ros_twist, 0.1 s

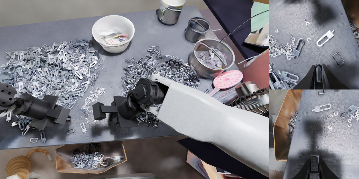R 417 2 50, -16 55 -82, 98 21 -5, 14. L 432 163 47, -6 -45 -89, -95 29 -8, 12. Camera 302 -55 559, 42 -4 -91, -3 -100 3

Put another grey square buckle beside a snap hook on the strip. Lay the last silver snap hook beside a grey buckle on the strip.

right_twist: {linear: {x: -0.009, y: 0.069, z: -0.005}, angular: {x: 0.06, y: 0.01, z: 0.09}}
right_gripper: {position: 0.008}
left_twist: {linear: {x: -0.057, y: 0.018, z: -0.003}, angular: {x: 0.01, y: -0.06, z: -0.69}}
left_gripper: {position: 0.007}
